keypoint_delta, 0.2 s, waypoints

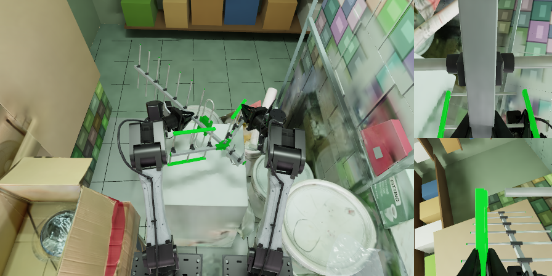R 163 812 680, -53 11 84, -20 95 -25, 8. L -59 862 674, 74 32 60, 22 -95 24, 13. Camera 1839, 1 84 54, 100 -1 0

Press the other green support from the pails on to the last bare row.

R501500501504509500507495504 L500500500497512497503487503
